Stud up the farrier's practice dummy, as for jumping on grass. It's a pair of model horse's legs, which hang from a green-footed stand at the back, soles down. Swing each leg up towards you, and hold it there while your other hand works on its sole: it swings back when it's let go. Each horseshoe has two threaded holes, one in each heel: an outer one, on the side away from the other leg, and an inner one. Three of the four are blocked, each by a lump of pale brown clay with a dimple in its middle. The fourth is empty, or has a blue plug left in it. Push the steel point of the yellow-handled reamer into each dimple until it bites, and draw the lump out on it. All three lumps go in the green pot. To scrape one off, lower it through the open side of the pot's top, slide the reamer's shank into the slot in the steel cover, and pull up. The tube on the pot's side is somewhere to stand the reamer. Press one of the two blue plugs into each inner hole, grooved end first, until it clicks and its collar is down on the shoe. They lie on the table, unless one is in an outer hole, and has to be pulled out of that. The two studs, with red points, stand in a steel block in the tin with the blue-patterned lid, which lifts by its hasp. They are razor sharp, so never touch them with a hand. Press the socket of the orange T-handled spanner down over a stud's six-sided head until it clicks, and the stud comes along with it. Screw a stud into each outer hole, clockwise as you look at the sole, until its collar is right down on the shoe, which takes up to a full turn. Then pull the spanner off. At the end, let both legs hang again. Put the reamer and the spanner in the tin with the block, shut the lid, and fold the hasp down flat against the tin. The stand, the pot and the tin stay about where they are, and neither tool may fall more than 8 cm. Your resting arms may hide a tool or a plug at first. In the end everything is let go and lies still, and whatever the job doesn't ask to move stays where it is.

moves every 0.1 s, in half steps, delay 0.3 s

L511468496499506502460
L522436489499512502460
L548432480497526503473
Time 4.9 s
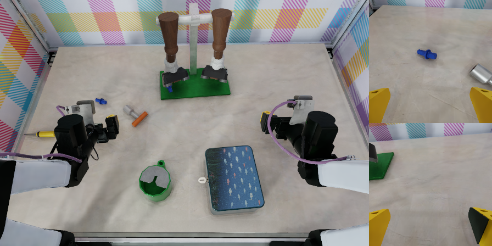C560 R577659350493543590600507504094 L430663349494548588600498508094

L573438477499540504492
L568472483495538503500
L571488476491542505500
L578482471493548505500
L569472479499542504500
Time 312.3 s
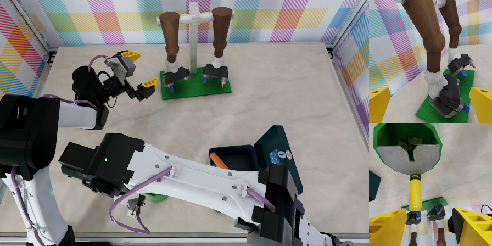C560 R478640305508586550404492529055 L474636378580497559559522422094

R523520488494498482500
R523520488494498482500
R523522488494498482500
R522520489494498482500
R518518491494500485500
R515512491496500489500
R512508492496500492500
R509504492498500493500
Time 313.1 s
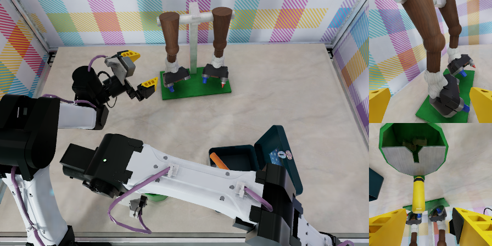C560 R479641304511587549404496528055 L474636378580497559559522422094

R509504492498500493500
R509504492498500493500
R509504492498500493500
R508504494498500493500
R508504494
R505502494
R505502494
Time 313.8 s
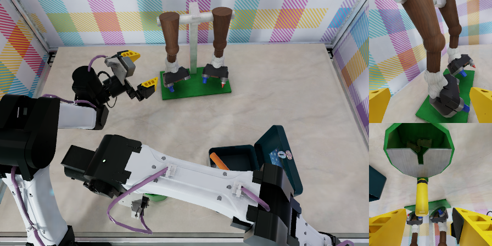C560 R480642304513587548404499528055 L474636378580497559559522422094

R505502494
R504502495
R504502495
R504502495
R504502495
R504502495
R502502494
R501502496
R501500496
R501500496
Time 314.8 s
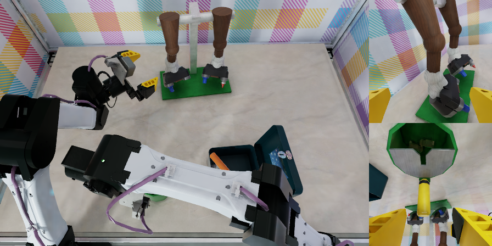C560 R481643304515587548404501528055 L474636378580497559559522422094

hold
R504486488
R508474481
R510474482
R511478486
R508490491
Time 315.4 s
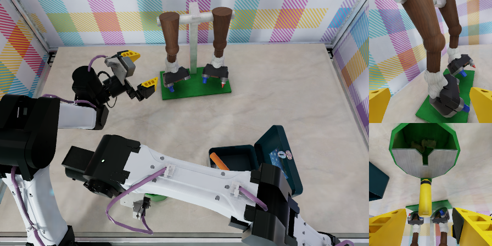C560 R481642304516587547404502528055 L474636378580497559559522422094

R508494494
R508500496
R506502499
R499494502502500510500
R494486501503498513500
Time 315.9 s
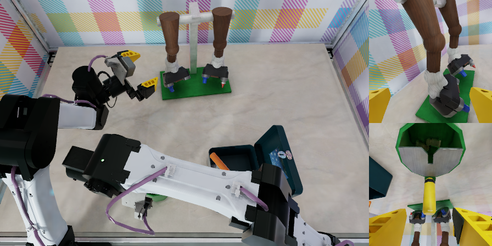C560 R483643303518587547404505528055 L474636378580497559559522422094

R494480501503498513500
R496476499503498513500
R496474499503498513500
R496474499503500513500
R498474499503500513500
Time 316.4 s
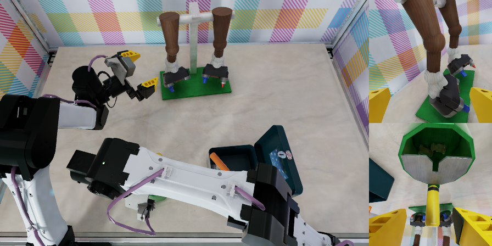C560 R484646303520586546404507528055 L474636378580497559559522422094

R498474499503500513500
R498474499503498513500
R498472499503498513500
R498470499503500513500
R497468500503500513500
R496468499503500513500
R496468499503500513500
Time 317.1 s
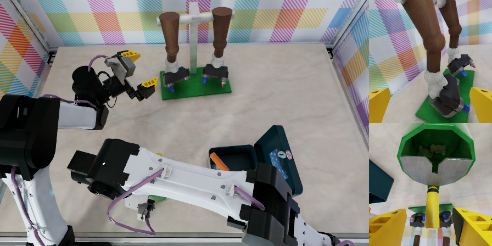C560 R484646303520586546404507528055 L474636378580497559559522422094

R496468499503500513500
R496468499503498513500
R496468499503498513500
R496470499503500513500
R497474500502500510500
R496478499502500510500
R496478499502500510500
R497478500502500510500
R496478499502500510500
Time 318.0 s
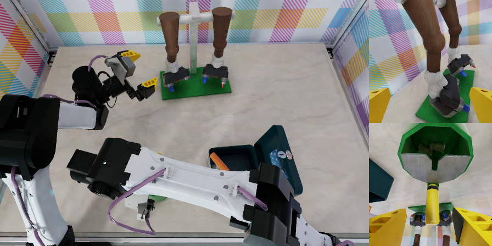C560 R484645303519587546404506528055 L474636378580497559559522422094

R496478499502498510500
R496478499502500510500
R496478499502500510500
R496478499502500510500
R497478500502500510500
R496478499502498510500
R497480500502500510500
R498486499502500507500
R498490499
R498492499
R498492499
R498492499
R498492499
R498492499
R498492499
R501496498
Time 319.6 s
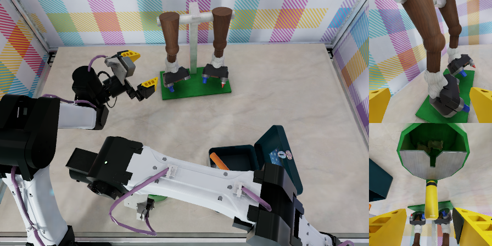C560 R483643303517587547404503528055 L474636378580497559559522422094

hold
hold
hold
hold
hold
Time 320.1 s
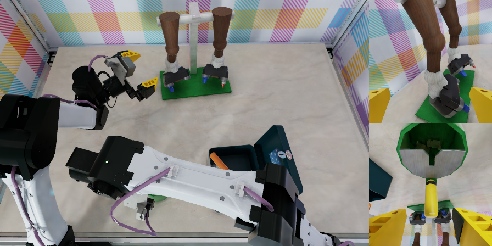C560 R483643303516587547404502528055 L474636378580497559559522422094

R501510506
R501524511
R501524511
R500524516
R501520521
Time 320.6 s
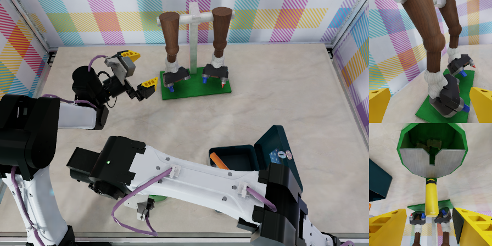C560 R484643303516587547404502528055 L474636378580497559559522422094

R504520521
R500512518
R500510516
R500510516
R505516517
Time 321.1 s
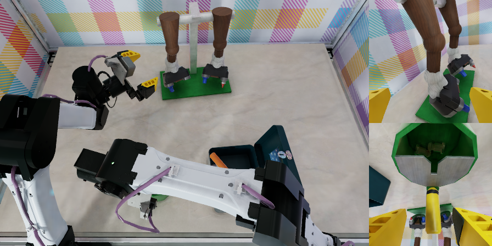C560 R484648305516587547404502529055 L474636378580497559559522422094

R505516517
R503510515
R501502511
R501500508
R502500507
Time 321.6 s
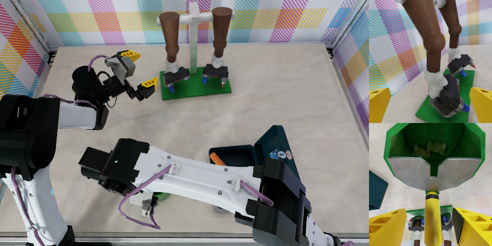C560 R485651306516587547404502529055 L474636378580497559559522422094

R502500507
R504500508
R504500508
R502500507
R504500508
R502500507
R504500508
R502500507
R504500508
R504500508
R504500508
R502500507
R502500507
R504500508
R504500508
R504500508
R504500508
R504500508
R502500507
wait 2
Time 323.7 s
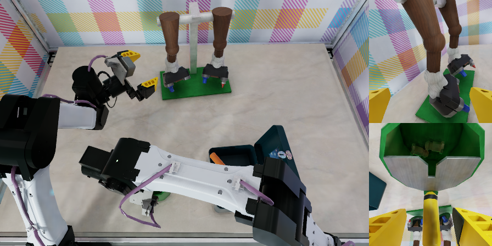C560 R484651307515587548404501528055 L474636378580497559559522422094

R498500499500498500460
R498500499500498500460
R498500499500500500464
R500500500500500500481
R500500500500500500482
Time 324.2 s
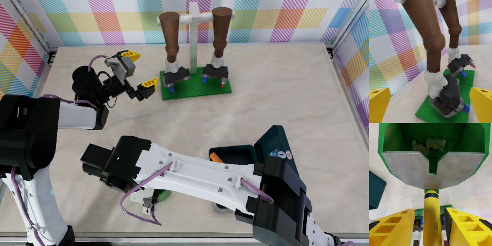C560 R485651307515587548404502528028 L474636378580497559559522422094

R500500500500500500482
R500500500500500500482
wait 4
R498484499
R500468500
R500452500
R501440498
R501436498
R501436498
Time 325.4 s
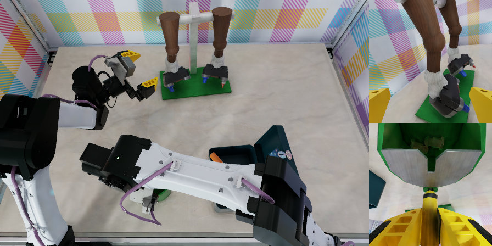C560 R484649308515587548404501528018 L474636378580497559559522422094

R508438496502504510490
R519446492507508516490
R531468497502518520490
R523472506500530528490
R510482519499540536490
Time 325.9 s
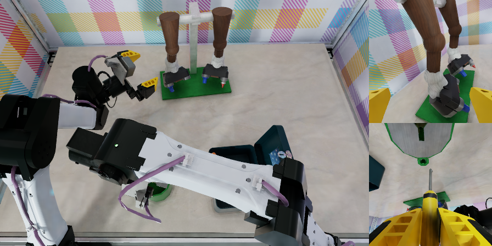C560 R484635308510586550404495528018 L474636378580497559559522422094

R508500522494546536490
R506508518491548536490
R504506514488548540490
R503500513489548542490
R503496513489548542490
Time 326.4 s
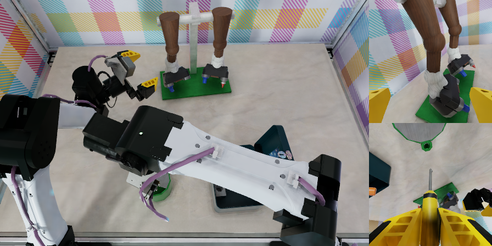C560 R490630311507587549412482544018 L474636378580497559559522422094

R501494514489550542490
R500496513489550542490
R500498513487550541490
R500498513486550543490
R500494513486550543490
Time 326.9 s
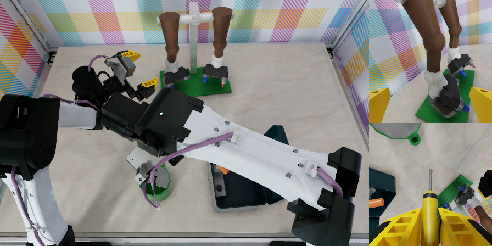C560 R494629315502590544434469568018 L474636378580497559559522422094

R498494512487550544490
R496492512487548541490
R492494509490542538490
R490494510491538534490
R491496508489534532490
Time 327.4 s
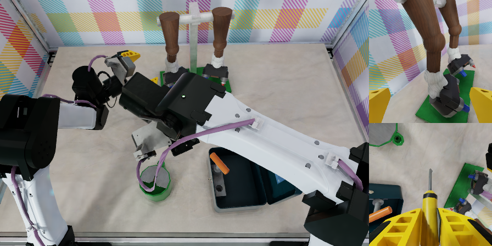C560 R498628318496592539464463585018 L474636378580497559559522422094

R490494510489534532490
R491492511491534534490
R488494505493526528490
R483496502495516522490
R479496501497510516490
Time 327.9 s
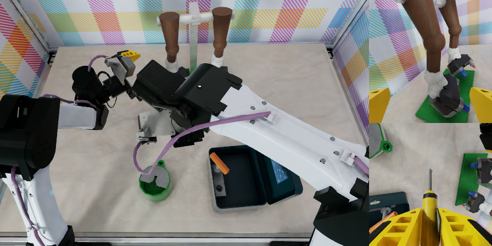C560 R501627321491593536489463592018 L474636378580497559559522422094

R479498501497506513490
R480498502498504512490
R480498502498504512490
R480498502498504512490
R480498502498504512490
